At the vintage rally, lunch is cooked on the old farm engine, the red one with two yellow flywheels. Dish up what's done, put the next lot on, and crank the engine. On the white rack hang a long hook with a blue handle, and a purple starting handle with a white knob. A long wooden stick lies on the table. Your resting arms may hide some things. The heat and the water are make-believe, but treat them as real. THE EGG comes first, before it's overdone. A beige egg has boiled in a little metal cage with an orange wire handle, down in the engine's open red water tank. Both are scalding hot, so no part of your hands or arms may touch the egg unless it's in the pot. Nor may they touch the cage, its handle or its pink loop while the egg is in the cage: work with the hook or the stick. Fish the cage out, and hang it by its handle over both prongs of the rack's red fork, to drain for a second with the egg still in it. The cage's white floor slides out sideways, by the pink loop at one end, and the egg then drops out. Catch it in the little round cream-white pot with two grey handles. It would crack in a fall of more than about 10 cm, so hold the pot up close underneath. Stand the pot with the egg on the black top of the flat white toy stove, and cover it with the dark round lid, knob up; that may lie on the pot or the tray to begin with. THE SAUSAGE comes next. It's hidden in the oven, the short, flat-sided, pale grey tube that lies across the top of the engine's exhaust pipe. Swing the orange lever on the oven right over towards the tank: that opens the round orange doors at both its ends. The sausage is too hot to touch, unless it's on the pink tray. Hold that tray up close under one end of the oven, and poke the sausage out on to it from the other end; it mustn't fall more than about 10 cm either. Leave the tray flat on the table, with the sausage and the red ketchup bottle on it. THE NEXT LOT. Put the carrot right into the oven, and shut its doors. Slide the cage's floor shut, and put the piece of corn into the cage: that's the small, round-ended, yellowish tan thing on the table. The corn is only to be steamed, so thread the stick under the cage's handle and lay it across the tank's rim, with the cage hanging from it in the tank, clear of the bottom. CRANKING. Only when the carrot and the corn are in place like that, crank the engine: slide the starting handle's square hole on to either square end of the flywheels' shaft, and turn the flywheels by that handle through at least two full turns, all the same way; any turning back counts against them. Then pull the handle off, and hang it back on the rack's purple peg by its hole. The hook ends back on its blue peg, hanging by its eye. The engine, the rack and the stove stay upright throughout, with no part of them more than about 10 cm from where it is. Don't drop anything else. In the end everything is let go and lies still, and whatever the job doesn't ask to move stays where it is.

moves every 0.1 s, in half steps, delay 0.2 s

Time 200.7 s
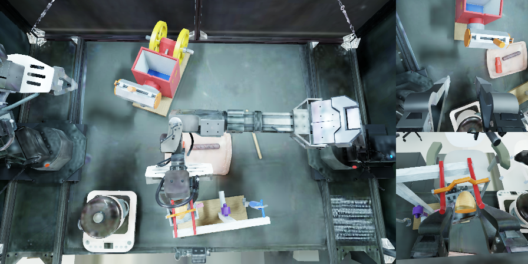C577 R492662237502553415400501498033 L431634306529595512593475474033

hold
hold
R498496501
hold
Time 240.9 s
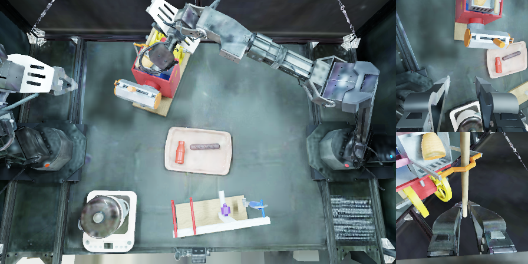C577 R473657361443570543435429527008 L431634306529595512593475474034

R508522501
R511522501
R512522498
R512518498
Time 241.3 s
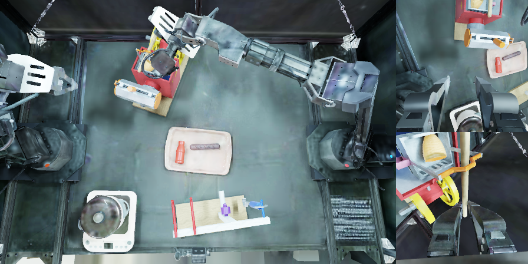C577 R473665361443570543434430527008 L431634306529595512593475474034

R512518498
R512516498
R510506500
R510502500506502501494
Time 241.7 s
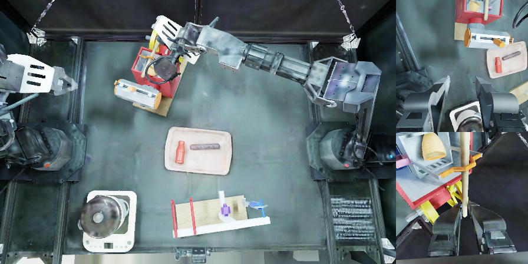C577 R474672361443570543434430528008 L431634306529595512593475474034

R510500500508502501494
R509498498508500501494
R503496495507500499494
R502496493
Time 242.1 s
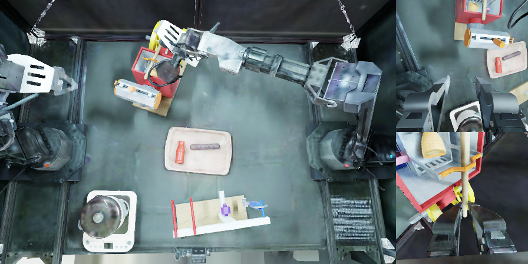C577 R475676362444569545434430526008 L431634306529595512593475474034

R501498492504500502494
R502506493
R502500493
R503500495
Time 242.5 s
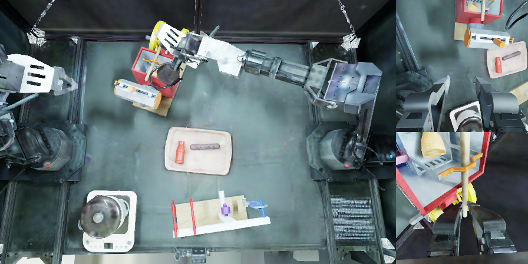C577 R475677362444568547434429524008 L431634306529595512593475474034

R504496492
R505494493
R505498493
R502494493
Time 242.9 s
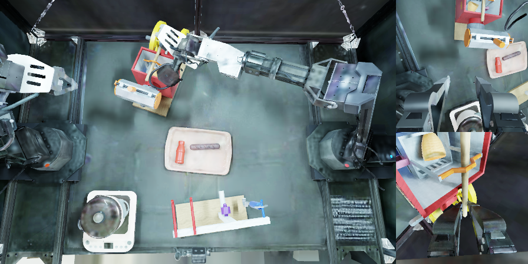C577 R475678362444567548434428523008 L431634306529595512593475474034

R503494495
R501494494
R500492497
R500492500
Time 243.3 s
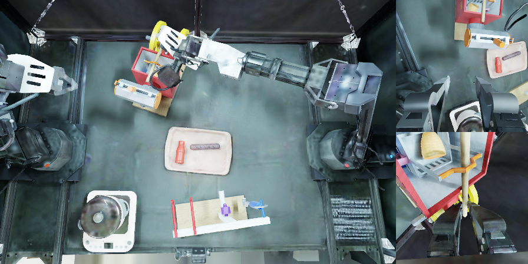C577 R476678361444568548434429524008 L431634306529595512593475474034

R500494500
hold
hold
hold
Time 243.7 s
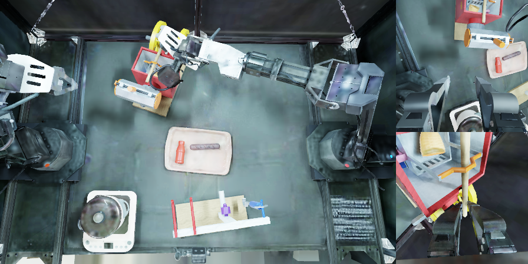C577 R476677361444568548434429524008 L431634306529595512593475474034

hold
hold
hold
hold
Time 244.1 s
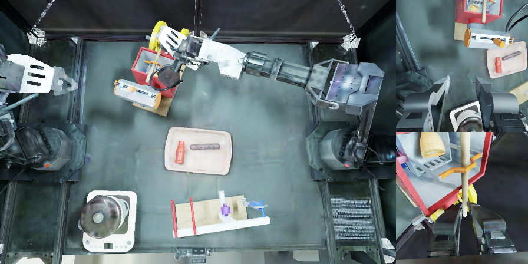C577 R476677361444568548434429524008 L431634306529595512593475474034

hold
hold
hold
hold
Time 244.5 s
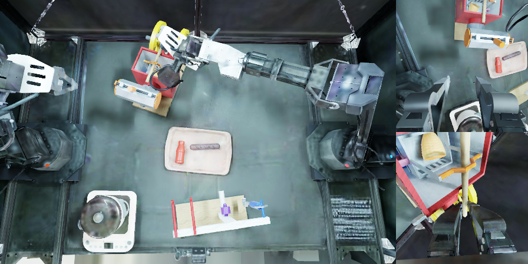C577 R476677361444568548434429524008 L431634306529595512593475474034

hold
hold
hold
hold
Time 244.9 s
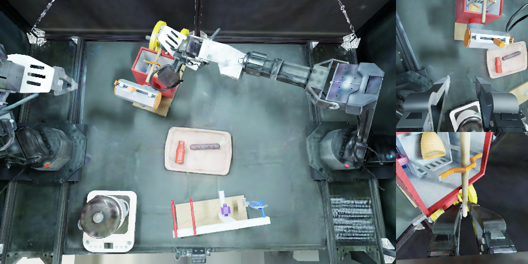C577 R476677361444568548434429524008 L431634306529595512593475474034

hold
hold
hold
hold
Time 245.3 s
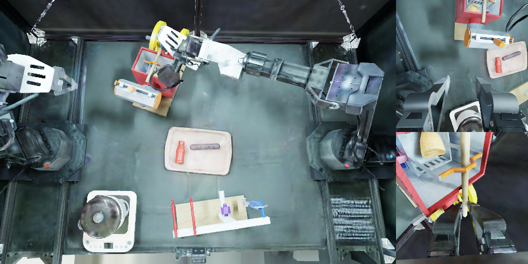C577 R476677361444568548434429524008 L431634306529595512593475474034

hold
hold
hold
hold
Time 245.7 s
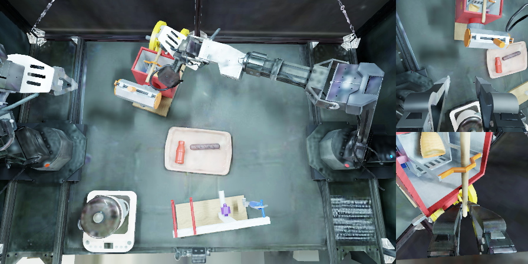C577 R476677361444568548434429524008 L431634306529595512593475474034

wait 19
R500502500
R501504502
R501506502
R501504502
R500506500
R502504499
hold
hold
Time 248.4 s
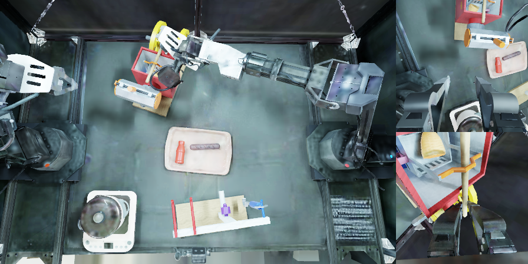C577 R476678361444567548434428524008 L431634306529595512593475474034

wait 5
R497500500502500499516
R500500500502500499516
R498500501500500500512
hold
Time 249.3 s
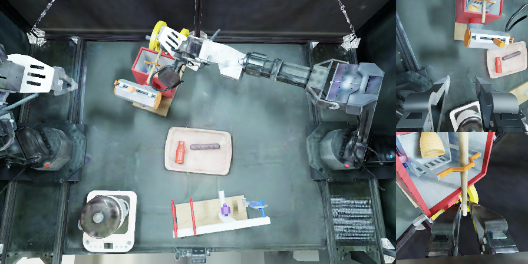C577 R476678361444568548434429523016 L431634306529595512593475474034

hold
hold
hold
hold
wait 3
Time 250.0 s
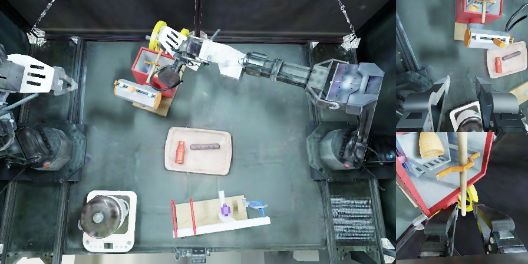C577 R476678361444567548434428524022 L431634306529595512593475474034

hold
R505492493
R511482491
R517474486
R519474482
R528462474
R535454464497500497500
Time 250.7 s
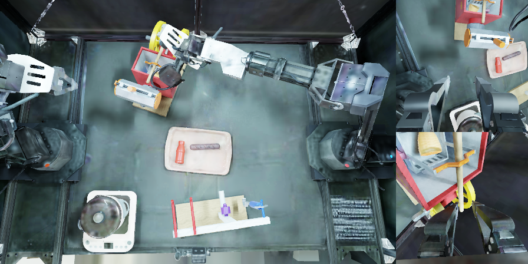C577 R477675360444567548435428524022 L431634306529595512593475474034

R541458456487506497500
R539476450479510496500
R539498443469514497500
R537512441463518496500
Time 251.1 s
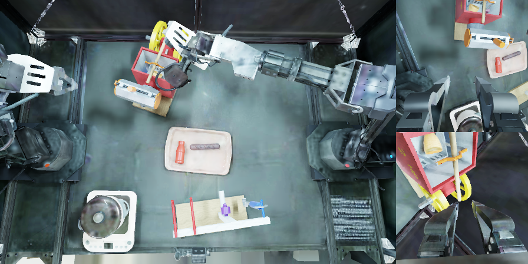C577 R483666355445569547435429527022 L431634306529595512593475474034

R536516437461520496500
R537520431457520494500
R535520425455518493500
R533520427455518493500
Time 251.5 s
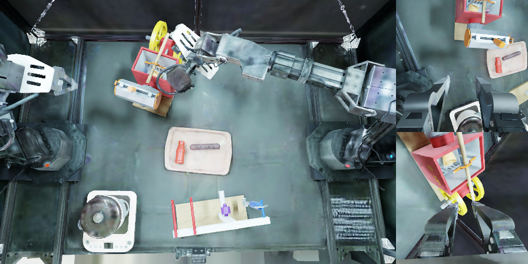C577 R488666345450579537438438548022 L431634306529595512593475474034

R532522425457520491500
R532520425457520491500
R529522425457518491505
R532524428457518491505
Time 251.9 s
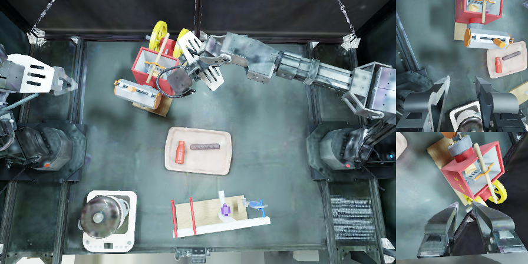C577 R493668334457588521443456569022 L431634306529595512593475474034

R533524432458520490500
R531526434457520489500
R531526434457520489500
R532526435457520489500
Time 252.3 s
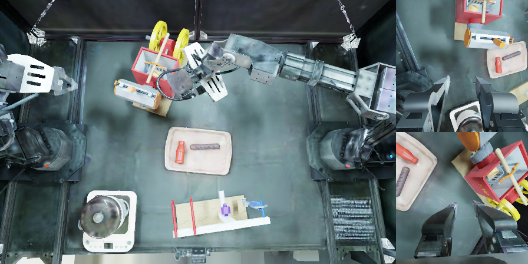C577 R498671322462592503451477584027 L431634306529595512593475474034

R532524438456520490500
R532524441456520490500
R531526444456522490500
R533524445456522490500
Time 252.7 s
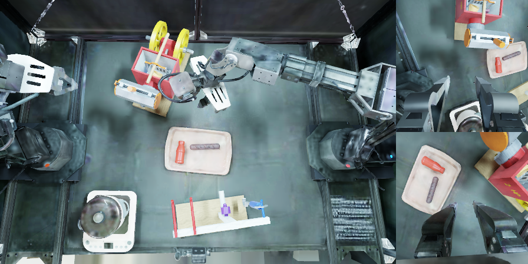C577 R502673311466593484460502592027 L431634306529595512593475474034

R533522445456522490505
R531522446457522491505
R531524444455522493500
R530522442455522493500
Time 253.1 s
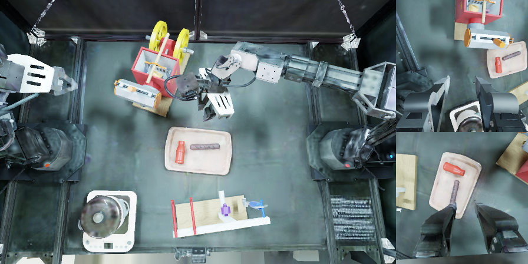C577 R506676301467588465472526592030 L431634306529595512593475474034

R530522445455522493500
R529520443455522493500
R529522440455522493500
R529522440455522493500
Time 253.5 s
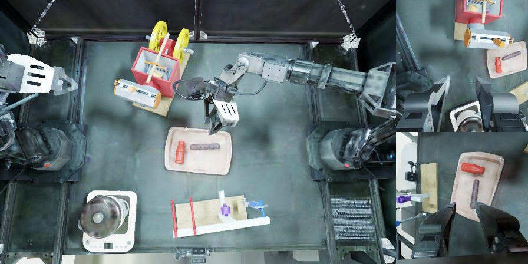C577 R511679292464578448484549585031 L431634306529595512593475474034

R531522436454522491500
R529520435454520491500
R529520435454518491500
R530520432456518490500
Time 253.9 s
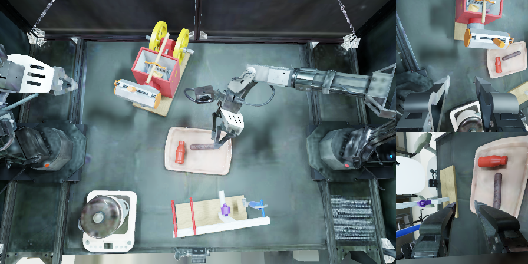C577 R515681282459564435497570571031 L431634306529595512593475474034

R530518429456516490500
R532518425454516488500
R531516424454514488500
R529518428456514487500
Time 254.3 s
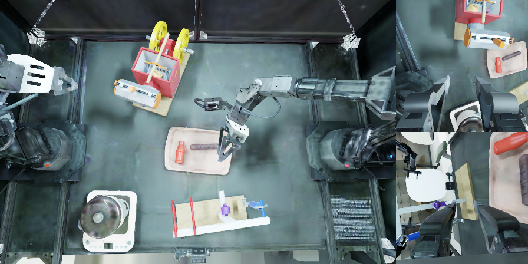C577 R518683271453548426508586551031 L431634306529595512593475474034

R524520450467508488500
R523522458470508488500
R522522461471510487500
R524522460471508487500
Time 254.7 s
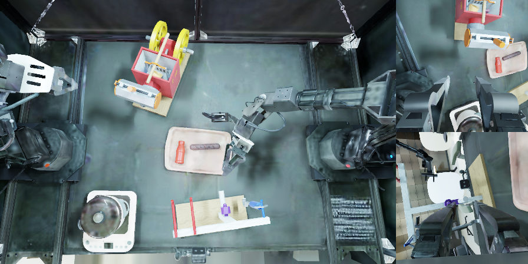C577 R521683262448534422515594531031 L431634306529595512593475474034

R523522465478504489500
R520520474481506490500
R519520476482506491500
R519522476484506490500
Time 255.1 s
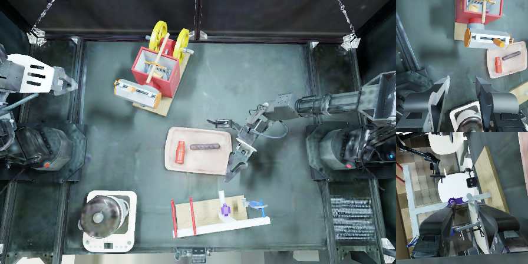C577 R523684257445526421519596518031 L431634306529595512593475474034

R519522476484506490500
R521522475484504490500
R521522478484504490500
R517520483488502492500
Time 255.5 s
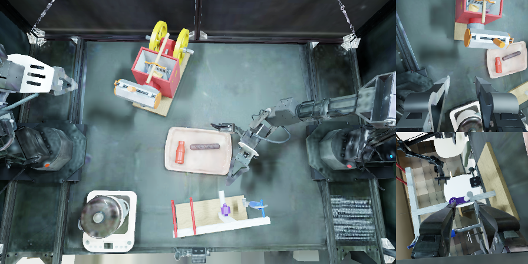C577 R524685254442521421522597510031 L431634306529595512593475474034

R516518487492500494500
R515518490495500494500
R516520492495500494500
R516520492495498494500
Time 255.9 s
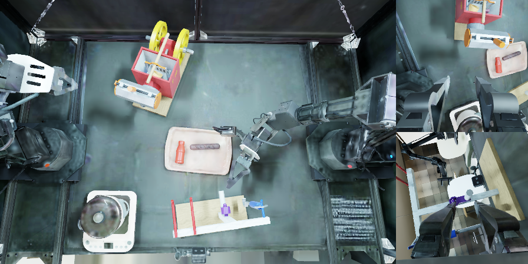C577 R525685252441519422524597505031 L431634306529595512593475474034

R516518492496498495500
R512512493
R507508496
R504504499
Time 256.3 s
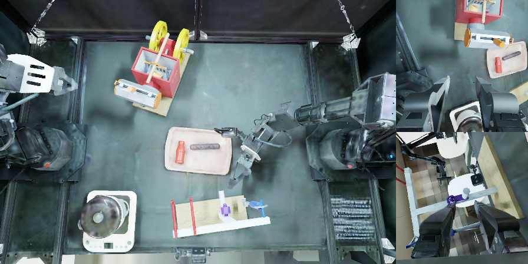C577 R526686252441518421525597503031 L431634306529595512593475474034

hold
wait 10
R487502487
R477506478
R476506473
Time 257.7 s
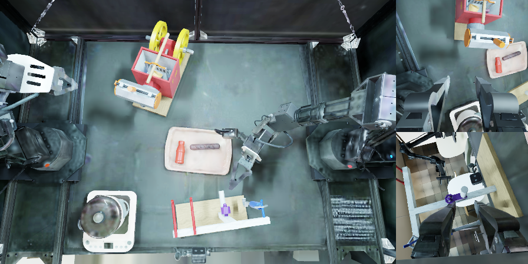C577 R526687251441518421526597503031 L431634306529595512593475474034

R474502475
R475500482
R476500483
R480500485
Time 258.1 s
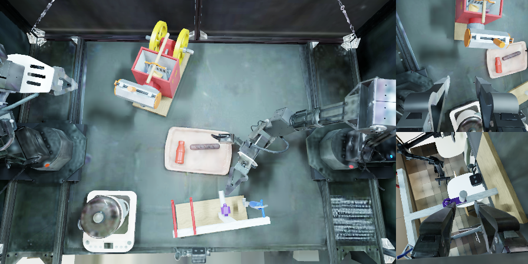C577 R524689247442519421527596503031 L431634306529595512593475474034

R481500487
R481500487
R480498485
R484498487
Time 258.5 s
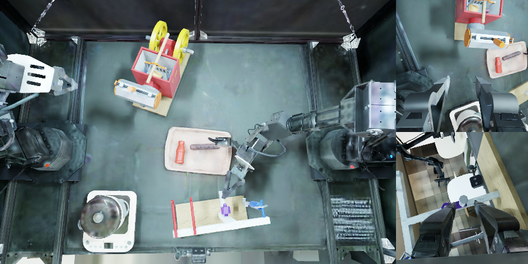C577 R522689245442519421527596503031 L431634306529595512593475474034

R488496492
R490496498
R492496499
R492496499
